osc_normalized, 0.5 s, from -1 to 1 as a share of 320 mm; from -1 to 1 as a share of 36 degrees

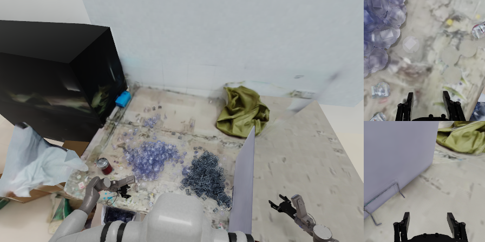R 263 -554 207, 73 39 -56, 48 -87 3, 70. L 286 364 32, 12 -38 -92, -93 -36 2, 55. Camera -56 -20 1290, 62 4 -78, 8 -100 1

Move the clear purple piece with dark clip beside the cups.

[0.000, 0.000, 0.000, 0.000, 0.000, 0.000, -1.00, -0.172, -0.435, 0.024, -0.023, -0.059, -0.653, -0.58]
